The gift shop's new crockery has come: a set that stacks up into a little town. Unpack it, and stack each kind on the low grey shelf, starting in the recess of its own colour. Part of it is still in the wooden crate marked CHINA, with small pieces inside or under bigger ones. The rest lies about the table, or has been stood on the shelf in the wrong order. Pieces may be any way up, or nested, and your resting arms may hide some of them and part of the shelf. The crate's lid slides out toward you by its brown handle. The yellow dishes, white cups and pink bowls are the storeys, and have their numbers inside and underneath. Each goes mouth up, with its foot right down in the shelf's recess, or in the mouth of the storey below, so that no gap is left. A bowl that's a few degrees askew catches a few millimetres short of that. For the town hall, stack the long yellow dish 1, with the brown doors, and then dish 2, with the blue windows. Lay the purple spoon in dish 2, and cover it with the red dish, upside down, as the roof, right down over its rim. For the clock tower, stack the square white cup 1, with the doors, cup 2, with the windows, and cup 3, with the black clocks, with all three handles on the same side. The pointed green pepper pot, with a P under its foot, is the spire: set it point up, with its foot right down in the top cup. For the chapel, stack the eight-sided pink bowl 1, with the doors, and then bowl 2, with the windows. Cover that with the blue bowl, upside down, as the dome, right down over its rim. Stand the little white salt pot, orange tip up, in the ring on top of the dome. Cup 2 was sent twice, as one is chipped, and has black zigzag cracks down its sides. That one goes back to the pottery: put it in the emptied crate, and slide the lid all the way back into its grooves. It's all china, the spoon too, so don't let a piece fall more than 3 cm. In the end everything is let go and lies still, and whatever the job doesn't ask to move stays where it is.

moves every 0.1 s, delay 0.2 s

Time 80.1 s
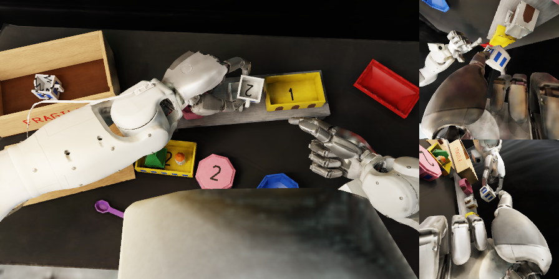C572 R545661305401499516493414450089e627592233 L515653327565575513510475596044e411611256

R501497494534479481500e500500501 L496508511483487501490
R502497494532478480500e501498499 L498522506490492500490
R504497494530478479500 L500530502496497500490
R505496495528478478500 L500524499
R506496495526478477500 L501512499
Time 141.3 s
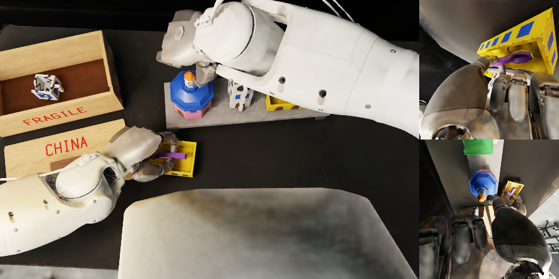C572 R491646330507598520575508434035e576575272 L481684297553585504503494600007e393604236

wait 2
L500501499497507502495
L500503498494514504495
L500503500492517505495
L500503500491519506495
L500502500492518506495
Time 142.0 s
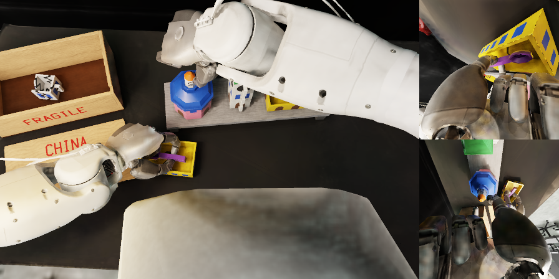C572 R491646330507598520575508434035e576575272 L481686296547587488521502598007e394603239

L501501500493516505495
L501501500497508503495
hold
hold
hold
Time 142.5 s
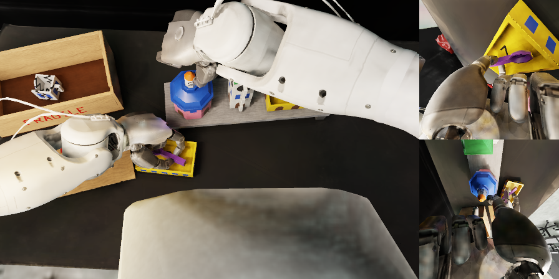C572 R491646330507598520575508434035e576575272 L481687296537588471540513591007e397603245

hold
L500500500500500500514
L500500500500500500508
L500500500500500500506
hold
hold
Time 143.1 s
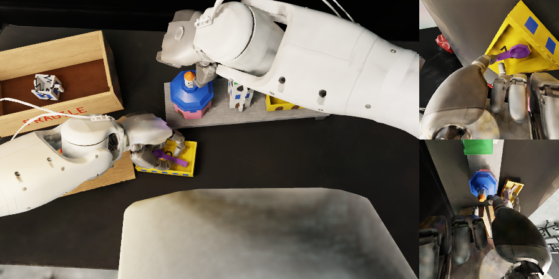C572 R491646330507598520575508434035e576575272 L481687296537588471540513591012e397603245

hold
R499501498500500502540 L500495500
R498503495499499504540 L500491500
R493509486499498510527 L494484500500498500500
R489513478498496517510 L488478500500497500500
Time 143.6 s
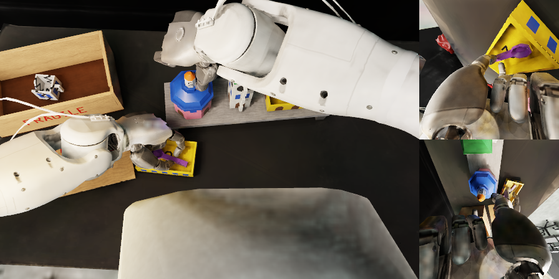C572 R491646329504598519575510434071e579578272 L481685296537588471540513591012e395601243

R491518472495499522505 L471483500501492499500
R492519468493503524500 L458489498503487499500
R495520468489509524500 L448492497503484499529
R498520470486514523500 L445492497503483498529
R503520472483519521500 L443492497503483498515
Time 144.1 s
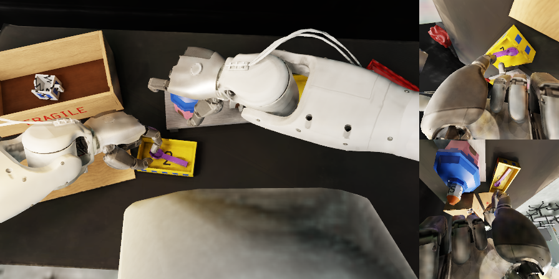C572 R485655314466593510564531430080e591591267 L465677295542589481524509597025e388594231

R506520474481523520500 L443491496503483499500
R511521476480528516500 L444491496503483499500
R514521477479531513500 L444491496503483498500
R512525482482529509500 L446493496503484498500
R509530485484525505500 L448494497503484499500
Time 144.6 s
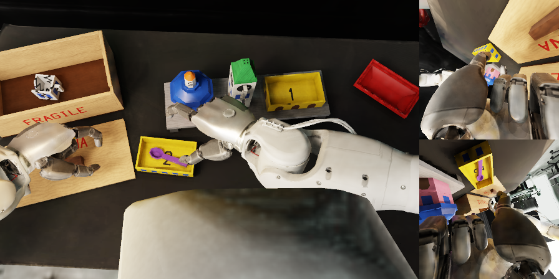C572 R489665300438578503514515402080e600608257 L435672294548587501492503600039e383583215

R500532491491515502500 L462505498502489499500
R492533497497506501500 L475517498501493499500
R492522499 L491523499500497500500
R495511499 L500526500
R498504500 L503520500
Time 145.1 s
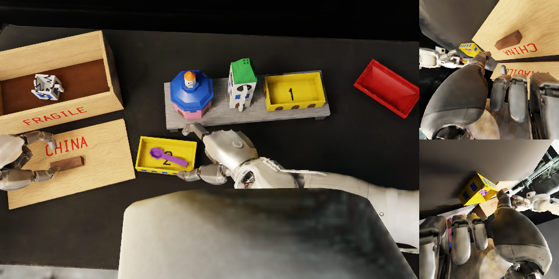C572 R490681297436576507489500401080e599618253 L417677293548587513474500597039e383580210

L503514500
L502506501
L502501500
hold
hold
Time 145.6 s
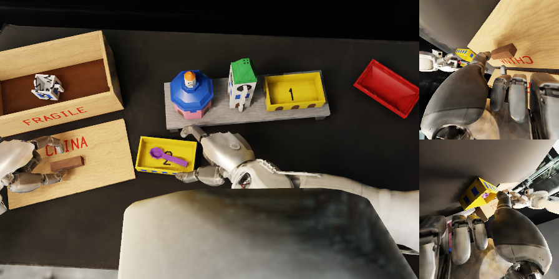C572 R489682297436576507489501401080e597620253 L418683293548587512475500597039e383584214

hold
R498505501
R496510502
R496511501
R496510500
R497509500
R497507500
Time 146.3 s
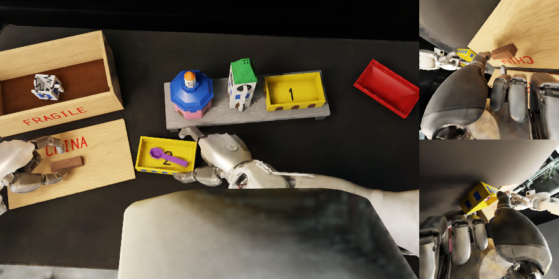C572 R488686297436576507489501401080e595622253 L419683293548587512475500597039e383584214

R498505500
R499503500
R499501500500499499460
R500500500500499499460
R500500500500500500460
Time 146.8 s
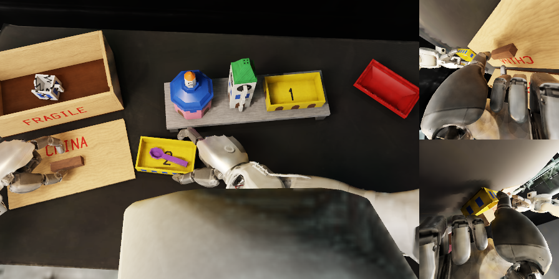C572 R487689297436576507490501401074e593623253 L419683293548587512475500597039e383584214

R500501500500500500460
R500501500500500500460
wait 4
R500497500
R500494500
R501482501
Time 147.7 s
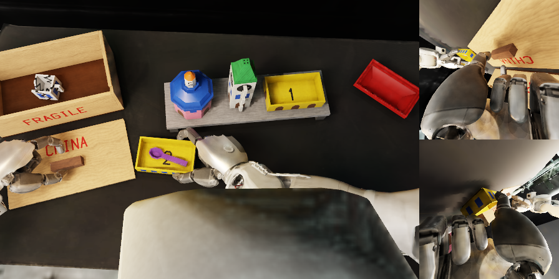C572 R487688297436577507490501401074e594622253 L419683293548587512475500597039e383584214

R501471501
R508456506
R516445509500499500490
R531440515500498500490
R542440518500497500490
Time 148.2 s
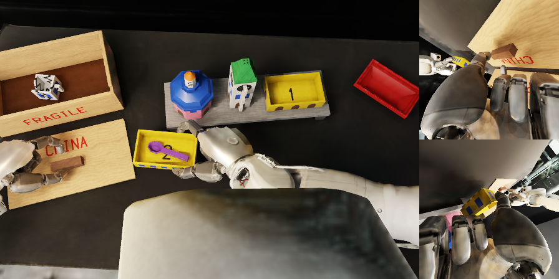C572 R490670299436577506491500400074e602614252 L419683293548587512475500597039e383584214

R548450518500497500490
R549459516500497501490
R549465516500497500490
R549467516501497500490
R549470518501497500490
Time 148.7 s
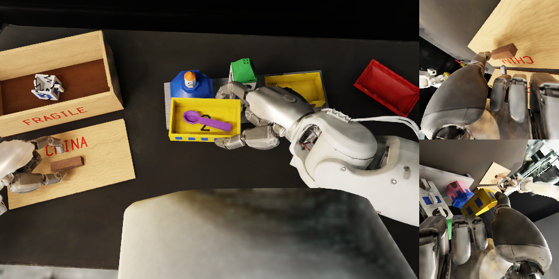C572 R514645307436577501497499400074e619598243 L419683293548587512475500597039e383584214

R550471520500497500490
R549473523500497501490
R549476527500497501490
R548487534500496500490
R547496539500496500490
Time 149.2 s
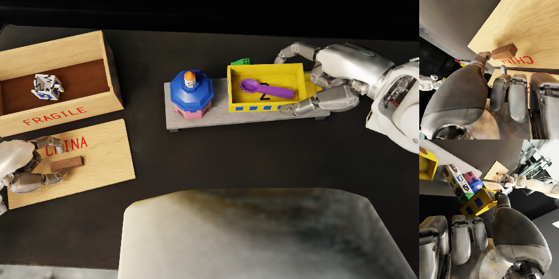C572 R541631319436576497504499400074e626590235 L419683293548587512475500597039e383584214

R539509537
R531518533500498500490
R516530519
R505536508
R500541502
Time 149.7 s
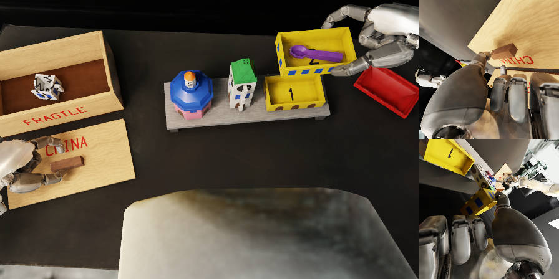C572 R560638336436577494508499400074e622591241 L419683293548587512475500597039e383584214

R499541501
R499541500
R499540500
R498536499
R498532499
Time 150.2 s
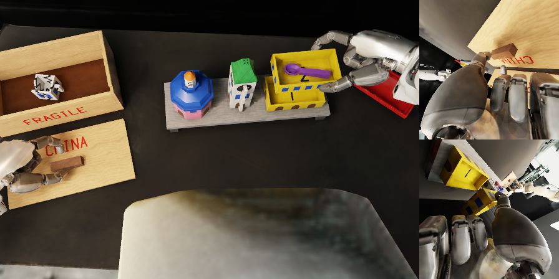C572 R560660337436577494508499400074e617598246 L419683293548587512475500597039e383584214

R499520500
R499510500
R499502501
hold
hold
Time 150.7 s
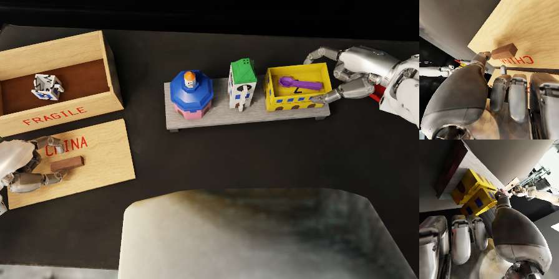C572 R560670336436577494508499400074e614604248 L419683293548587512475500597039e383584214

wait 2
R499502501501500502490
R499505502501500503490
R500505500
R500504500
R500504500
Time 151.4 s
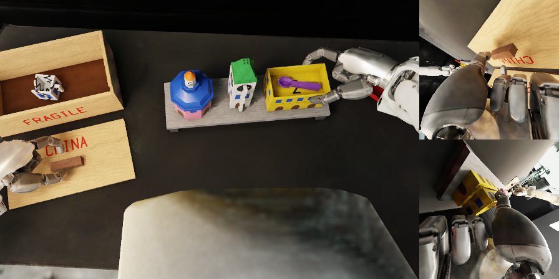C572 R560671337434575494508500400074e613605249 L419683293548587512475500597039e383584214

R499504500
R500504500
R500504500
R500503500
hold
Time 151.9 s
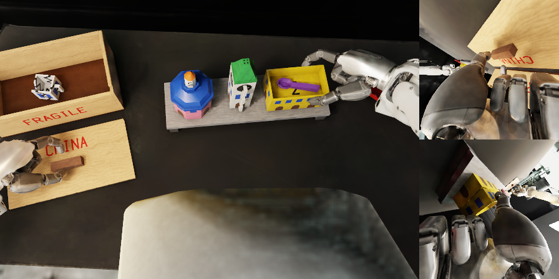C572 R560673337434575495508500400074e612606249 L419683293548587512475500597039e383584214

hold
hold
R500500499500500500514 L501505501501499500500
R499500499500500500512 L503509502
R500500500500500500512 L504511501
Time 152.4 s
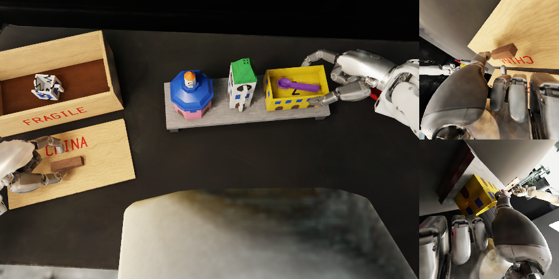C572 R560673337434575495508500400074e611606249 L419684293548587513474499597039e383584215

L503510501
L502508501
L502507501
L501505500
L501503500
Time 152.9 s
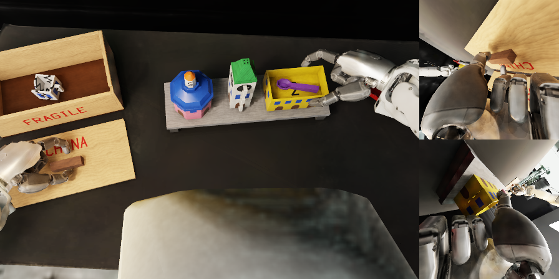C572 R560673337434575495508500400080e611606249 L420688294548587514474499597039e384587217

L500502500500500499460
L500501500500500499460
L500501499500500500486
L500501499500500500486
L500501499500500500486
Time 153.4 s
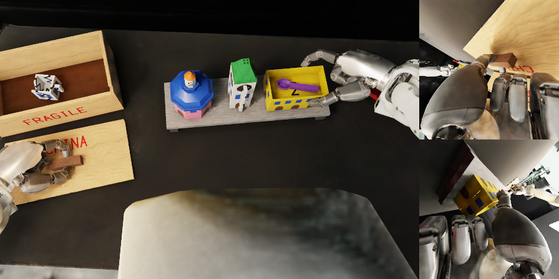C572 R560673337434575495508500400080e612606249 L420689294549586514474499596017e384588218

hold
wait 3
R501497500 L500497500
R503493500 L500494500
R509487501499502499500 L500481500
R514483502499503497500 L500468502
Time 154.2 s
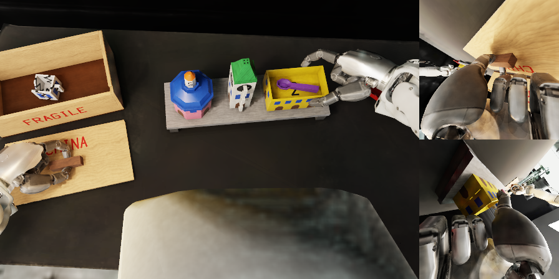C572 R560672337434575494509500400080e613605248 L420689293549586513474500597017e383586216

R525491502499508494500 L498460502
R533501501497513490500 L498456502
R541506500496517488513 L497457502
R544507501497518487513 L498459502
R546509501496519486507 L497472510501499501490
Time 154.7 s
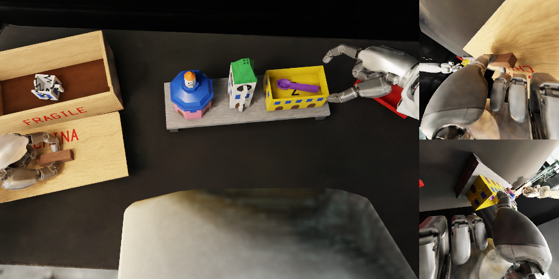C572 R574669338444583502490496401086e619600243 L420669293549586513474500597017e383578208

R545508501496519486500 L495483518501497502490
R545508501496518486500 L497491517501497502490
R544509501496518486500 L498496514
R541508501496518487500 L499499508
R540507500496517488500 L499498503
